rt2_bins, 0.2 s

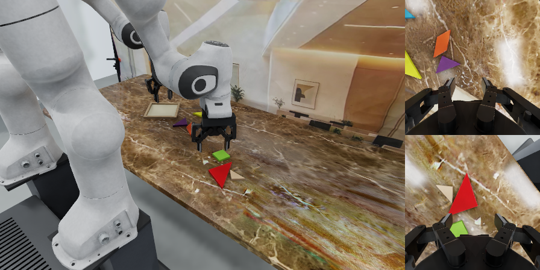R 332 -321 102, 0 1 -100, -71 70 1, 77. L 443 16 150, -1 -1 -100, -95 31 1, 49. Camera -206 -698 578, 66 52 -54, 62 -79 0

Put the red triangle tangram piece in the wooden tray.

0 128 123 116 128 128 114 24 135 115 116 128 127 122 108
